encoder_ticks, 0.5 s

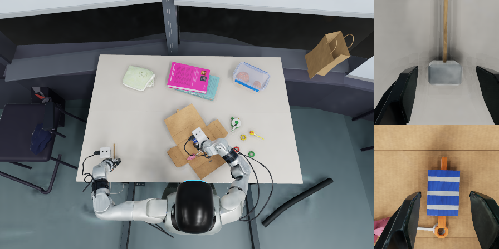R joints -61 -32 37 4 93 72 -41, 323 -36 49, 40 28 -87, 55 -84 -2, 45. L joints 9 91 -1 17 -82 46 -17, 212 408 33, 40 4 -92, 14 -99 2, 58. Camera 57 32 1079, 33 -1 -94, 2 -100 1
1358,1684,2473,2090,3101,2867,1582,45,2156,3087,2038,2241,1114,2569,1859,58

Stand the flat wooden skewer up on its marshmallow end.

1361,1679,2466,2080,3117,2872,1569,44,2158,3088,2038,2242,1116,2569,1859,58
